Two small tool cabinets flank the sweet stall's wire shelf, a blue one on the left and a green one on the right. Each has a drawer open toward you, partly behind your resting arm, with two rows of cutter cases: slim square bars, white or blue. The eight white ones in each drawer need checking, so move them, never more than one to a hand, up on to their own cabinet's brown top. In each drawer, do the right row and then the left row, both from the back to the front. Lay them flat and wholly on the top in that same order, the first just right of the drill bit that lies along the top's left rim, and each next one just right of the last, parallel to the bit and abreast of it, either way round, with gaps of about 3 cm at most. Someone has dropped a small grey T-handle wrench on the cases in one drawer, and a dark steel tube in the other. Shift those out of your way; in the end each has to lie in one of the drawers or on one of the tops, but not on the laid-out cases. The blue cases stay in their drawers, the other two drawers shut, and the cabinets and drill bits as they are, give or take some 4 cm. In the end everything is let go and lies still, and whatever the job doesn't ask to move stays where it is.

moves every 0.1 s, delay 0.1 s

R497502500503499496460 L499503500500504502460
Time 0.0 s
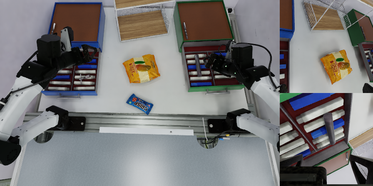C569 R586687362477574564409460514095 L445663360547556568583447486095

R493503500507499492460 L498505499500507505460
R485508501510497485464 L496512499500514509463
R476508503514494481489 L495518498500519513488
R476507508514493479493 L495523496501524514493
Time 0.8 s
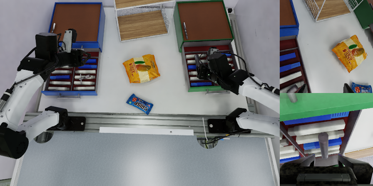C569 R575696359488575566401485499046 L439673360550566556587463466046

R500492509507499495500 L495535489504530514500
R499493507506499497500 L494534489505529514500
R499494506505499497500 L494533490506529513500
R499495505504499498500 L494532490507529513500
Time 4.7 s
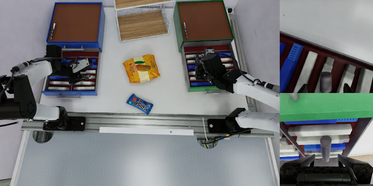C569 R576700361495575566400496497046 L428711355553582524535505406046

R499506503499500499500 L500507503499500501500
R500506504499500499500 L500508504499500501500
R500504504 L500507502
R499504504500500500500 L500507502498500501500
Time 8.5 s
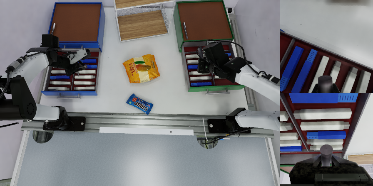C569 R576690365497579561400499498020 L428697362552581527541504409017

R503487535 L493468528495483500490
R500490528502497500490 L494480521494487501490
R497485535505497501490 L494488527495487501490
R497481542507497503490 L494493533496486501490
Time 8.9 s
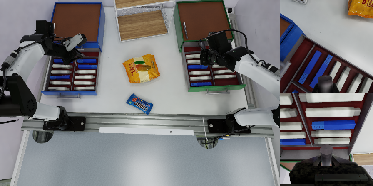C569 R580689373500582557400502498020 L427687370548581532553502415017

R498480549508497503490 L494494538498485501490
R498480554508498503490 L493494545500484501490
R497479556509497503490 L493493550502483501490
R496478554510497503490 L493492551503483501490
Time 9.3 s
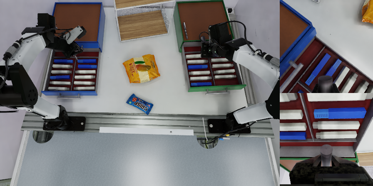C569 R582690383501583555400502498020 L425687379544583533563497422017

R497478555510497503490 L492492553504483501490
R499478555510497503490 L492492554504482501490
R498477554510497503490 L492491552504483502490
R499478555510498503490 L492491554505483502490
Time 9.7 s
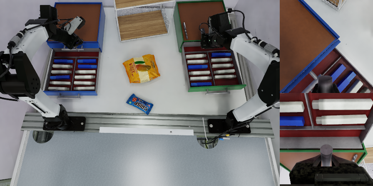C569 R583690396500583555400501497020 L424688392539584538574496432017

R499479554509498502490 L492491554505483502490
R498479552509498502490 L492490551505483501490
R500480552508498502490 L491490553504482501490
R501481551507498502490 L491490554504482501490
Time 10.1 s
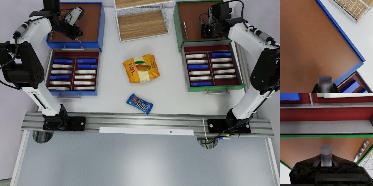C569 R585689410499582557400501497020 L422688406533584544582497443017

R501481547507498501490 L491489551504483502490
R502482548506498501490 L491491550503483502490
R502482547506498501490 L491492548503482502490
R501482545506498501490 L491493545502483502490
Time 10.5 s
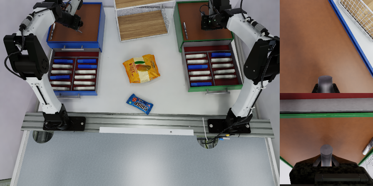C569 R587689423499581558400501497020 L420687420526583549590498456017

R503483546506498501490 L491494545502481502490
R503484545505498501490 L490494545501480501490
R502483541505498501490 L491493539501482501490
R501485536504498501490 L491494535501481501490
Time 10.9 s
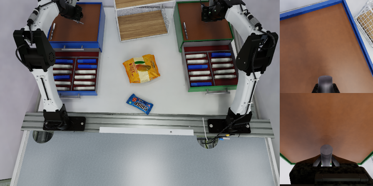C569 R589689437498581559400501496020 L419687434519583553595498469017

R501487530503498500490 L491497529500479502490
R499493523504498501490 L492503522501477502490
R498500516504498501490 L494509516501476502490
R498500507503499501490 L494509506500481502490
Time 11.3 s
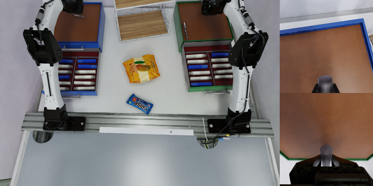C569 R590689446498580559400501495020 L418688443510583555599498485017

R497501507504499501490 L494509506502486502490
R497504507505499501490 L493511506502490502490
R497507507505499501490 L493512506503493503490
R496502509506499501490 L494506508504494503490
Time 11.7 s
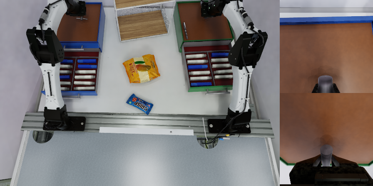C569 R590694445498582558400501495020 L418693443505585553600497496017

R496495509507499501490 L494503510506495503490
R497495506505499501490 L495498510506495503490
R497497504504499501490 L496499510506496503490
R497499502503499500490 L496498509506496503490
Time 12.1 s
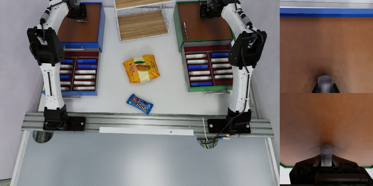C569 R590696447497580560400500495020 L418697442504585552600497498017

R497500501 L496499509506497503490
R497499499 L496499507505497503490
R498499498 L496499504503497503490
R497499498 L496500501502497503490
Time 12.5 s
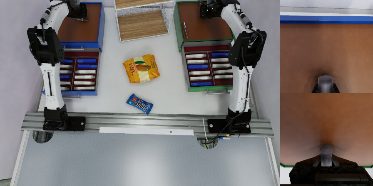C569 R590696448497579562400500495020 L418697445503583556600497498017

R497499498 L496500500501497503490
R498498498 L496500500501497503490
R498499498 L496500500501497503490
R498499498 L496500500500498502490
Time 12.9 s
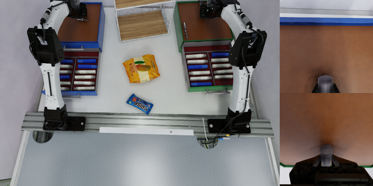C569 R590696448497578562400500495020 L418697445502582557600498499017

R498499498 L497501499
R498499498 L497501499
R499499498 L498501499
R499499498
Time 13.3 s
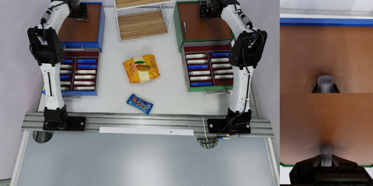C569 R590696448497578563400501495020 L418697445500582557600499500017

hold
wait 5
R500499499499500501518 L501500499500500500520
R500499499500500501518 L500501499500500500520
R500499500500500501515 L500500499500500500518
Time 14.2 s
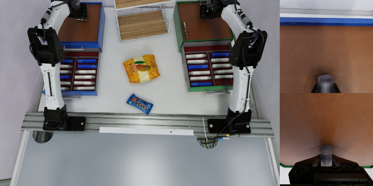C569 R590697447497579561400501494029 L417697445500582557600499501027

R498496504 L501499502
R499496504 L501497503
R499496504 L501497503
R499496504 L501497503
R498488504505500501500 L501489503505501499500
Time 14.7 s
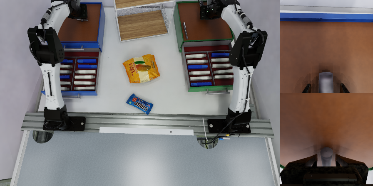C569 R590697447497580560400501494037 L417698444500583556600500501036

R499480504508500501500 L501481503508501499500
R500462504513501501500 L501462503513501499500
R501444505518501502500 L501444502516501499500
R500432507517506503500 L501431499515505500500
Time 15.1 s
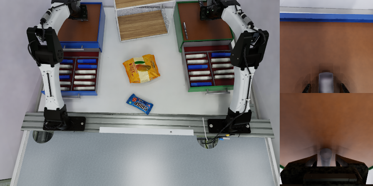C569 R590696445496579562400500494037 L417698444500582558600500501036

R499425510515511503500 L501421498514510500500
R500440506509518504500 L501434487509517502500
R501458499504523505500 L499451476504522504500
R503483484498526505500 L499468463498526505500
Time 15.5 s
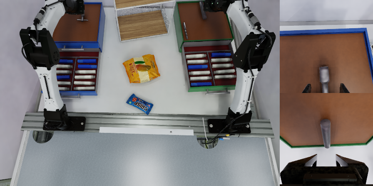C569 R590680447497571570400497499037 L418685443503577564600500496036

R507499473494528505500 L500481452493528505500
R508498478495523504500 L503486462494522504500
R512493471497524504500 L505489460493523503500
R514487465499525504500 L505489456492524503500
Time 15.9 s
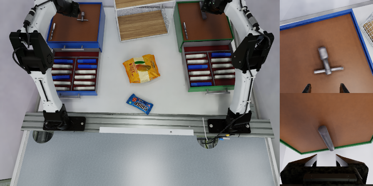C569 R590680441508576565403492521037 L416680432512580558596504473036

R512485470500521503500 L504490462493520502500
R510482467500522503500 L503488457494521502500
R510484467499523504500 L503486454494523502500
R510493471498520502500 L504488461495520502500
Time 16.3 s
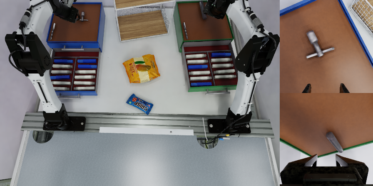C569 R592678433515578560407490536037 L416680424518585550591505459036

R511496465495522502500 L504487458496521502500
R513495462493524502500 L504489455496523502500
R511496467494520501500 L504491460496519500500
R512495462493521501500 L503490457497521500500
